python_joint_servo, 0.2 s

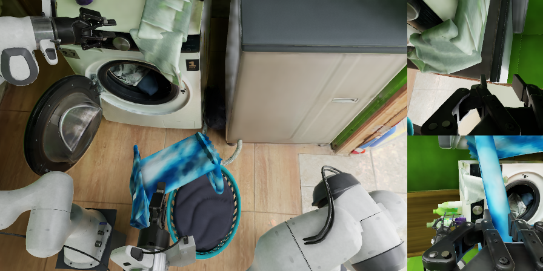R joints 92 11 23 -98 -73 70 24, 49 103 902, 97 -1 -23, -23 2 -97, 24. L joints -87 -72 58 -132 28 146 118, 524 299 970, 43 -83 -34, 16 -30 94, 42. Camera -146 -19 1693, 41 2 -91, 5 -100 0
right.servo_j([1.602, 0.186, 0.406, -1.703, -1.276, 1.216, 0.419])
right.gripper.move(0.024)
left.servo_j([-1.510, -1.254, 1.016, -2.301, 0.480, 2.542, 2.053])
left.gripper.move(0.042)

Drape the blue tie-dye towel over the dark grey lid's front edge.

right.servo_j([1.584, 0.011, 0.405, -1.844, -1.371, 1.333, 0.301])
right.gripper.move(0.000)
